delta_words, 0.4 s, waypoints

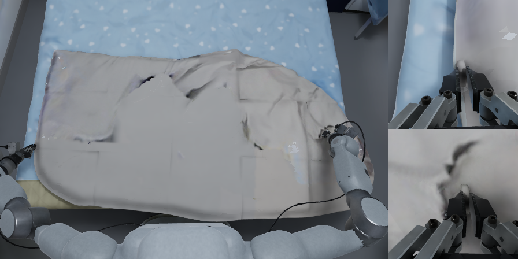R 720 1267 339, 27 89 37, 79 2 -61, 10. L -753 1311 282, 5 80 60, 99 -11 7, 9. Camera 1367, 4 96 27, 100 -4 0

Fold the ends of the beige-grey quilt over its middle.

R right 4 down 3 near 6 tipnear 1 close 10 L up 1 near 1 tipaway 0 close 9
